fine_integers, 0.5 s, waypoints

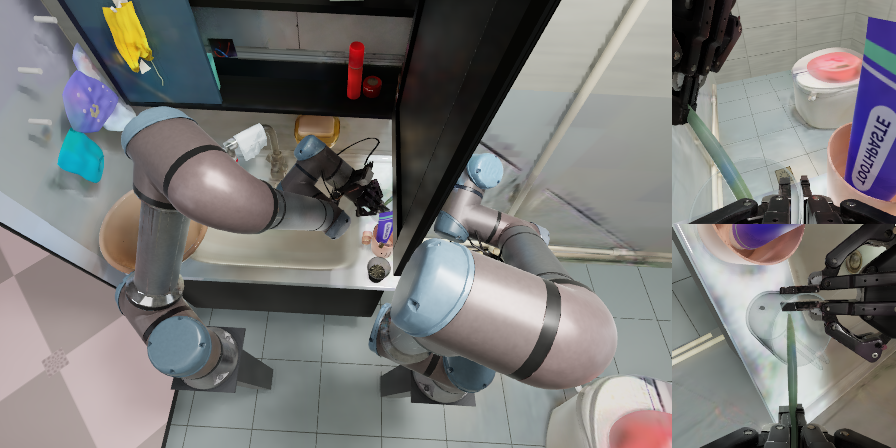R 497 -219 152, 47 33 -82, 32 80 50, 6. L 426 -150 90, -21 -73 -65, -95 31 -5, 9. Camera -97 -14 994, 46 0 -89, 5 -100 2
49710,-21918,15223,6152,25987,6230,605,42561,-15005,9029,13676,-19425,6946,947

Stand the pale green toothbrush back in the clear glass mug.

49344,-28728,21986,6094,25963,6245,36,42575,-15019,9047,13672,-19427,6945,0
